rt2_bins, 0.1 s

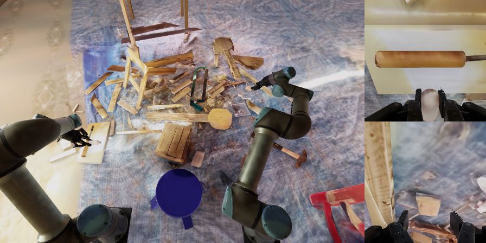R 961 -529 56, 41 40 -82, -69 72 0, 64. L 466 607 77, 1 -58 -82, 100 2 0, 26. Camera -97 -15 1152, 56 3 -83, 1 -100 -3

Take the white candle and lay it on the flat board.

0 130 129 124 128 128 128 67 128 128 124 128 128 128 255
